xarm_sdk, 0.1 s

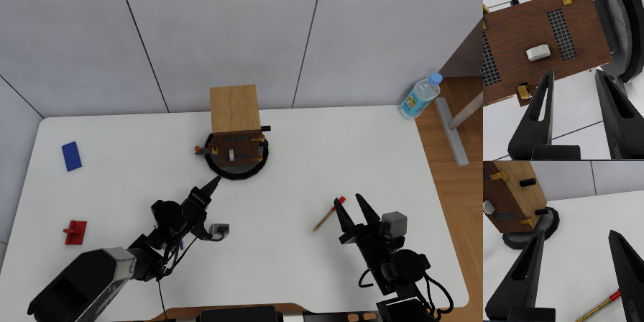R 286 -259 179, 96 27 -7, 24 -93 -28, 56. L 370 45 112, 77 -58 -25, -8 31 -95, 37. Camera 72 -12 879, 42 -1 -91, -5 -100 -1
right.set_servo_cartesian([286.0, -259.1, 179.4, -104.8, -73.1, -59.9])
right.set_gripper_position(494)
left.set_servo_cartesian([369.7, 45.2, 112.1, -104.8, 10.9, -130.0])
left.set_gripper_position(324)

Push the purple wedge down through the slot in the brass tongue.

right.set_servo_cartesian([286.1, -259.1, 179.5, -104.9, -73.1, -59.9])
right.set_gripper_position(502)
left.set_servo_cartesian([347.4, 59.2, 111.0, -112.5, 16.3, -131.9])
left.set_gripper_position(326)
